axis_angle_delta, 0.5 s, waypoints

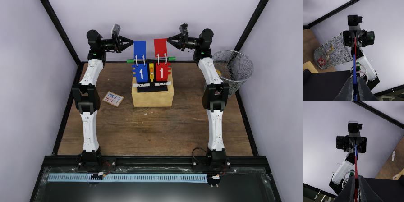R 565 -84 366, 11 99 7, 42 2 -91, 3. L 553 119 363, 11 -99 3, -42 -2 91, 3. Camera -172 3 959, 52 1 -86, 0 -100 -1

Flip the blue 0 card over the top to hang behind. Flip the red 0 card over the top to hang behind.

right position: 0.1 0.0 -0.2; rotation: 0.03 0.63 -0.78 0.7; gripper: 2.5
left position: 0.0 0.0 0.1; rotation: 0.03 1.00 0.02 0.2; gripper: 2.4
